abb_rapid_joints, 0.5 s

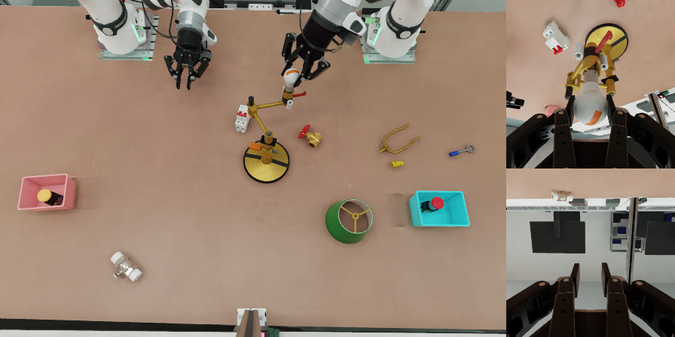R joints 45 7 34 -158 -98 93 -18, 328 -216 213, 99 -6 -12, 6 100 0, 29. L joints 17 -34 -66 -142 -63 149 -138, 367 99 308, 36 -41 -84, 74 67 -1, 45. Camera 889 6 1027, -34 -1 -94, -1 100 0
T_ROB_R: MoveAbsJ [44.8,7.1,33.5,-157.5,-97.5,93.1,-18.1], vmax, fine, tool0;
T_ROB_R: g_MoveTo 29.0;
T_ROB_L: MoveAbsJ [17.2,-34.4,-65.9,-141.6,-63.4,148.7,-138.1], vmax, fine, tool0;
T_ROB_L: g_MoveTo 44.5;

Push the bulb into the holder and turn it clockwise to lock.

T_ROB_R: g_MoveTo 29.2;
T_ROB_L: MoveAbsJ [18.1,-31.8,-67.9,-142.1,-64.1,151.4,-136.9], vmax, fine, tool0;
T_ROB_L: g_MoveTo 5.2;
